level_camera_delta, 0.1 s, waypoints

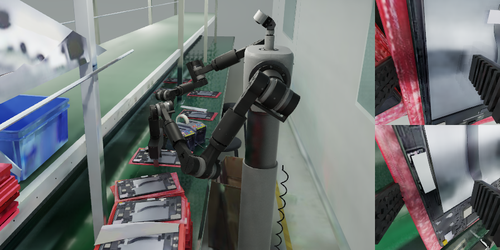R -139 776 1784, -18 86 -47, -30 -50 -81, 63. L -144 780 1642, 3 96 26, 13 -27 96, 64. Camera 930, 0 34 94, 100 0 0

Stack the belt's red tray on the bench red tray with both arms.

R496496475494502502497 L498499477500502500496
